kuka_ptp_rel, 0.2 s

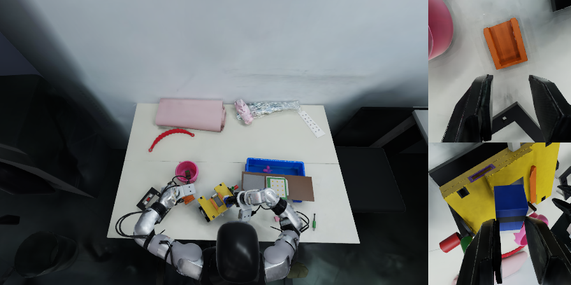R joints -63 -41 36 -9 -23 -50 77, 244 0 171, 12 53 -84, -31 83 47, 24. L joints -63 80 -66 -5 -28 36 -51, 273 227 88, 12 -18 -98, -96 -29 -6, 34. Camera 15 51 1146, 47 3 -88, 4 -100 -1

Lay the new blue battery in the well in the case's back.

R: PTP_REL {A1 -6.58, A2 2.01, A3 6.20, A4 3.51, A5 -2.10, A6 -1.68, A7 -2.91}
R: GRIP(12.8)
L: PTP_REL {A1 1.99, A2 -1.23, A3 1.34, A4 0.51, A5 -4.31, A6 3.87, A7 4.29}
L: GRIP(34.1)
